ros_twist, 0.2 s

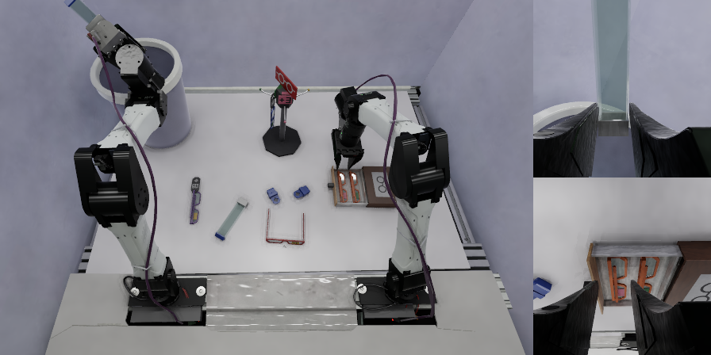R 379 -209 56, 3 1 -100, -2 -100 -1, 33. L 561 431 385, 68 68 28, 57 -73 39, 30. Camera -112 42 851, 49 0 -87, -1 -100 0

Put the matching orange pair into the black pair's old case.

right_twist: {linear: {x: -0.001, y: 0.000, z: -0.030}, angular: {x: -0.01, y: 0.01, z: -0.02}}
right_gripper: {position: 0.033}
left_twist: {linear: {x: 0.000, y: 0.000, z: 0.000}, angular: {x: 0.00, y: 0.00, z: 0.00}}
left_gripper: {position: 0.000}
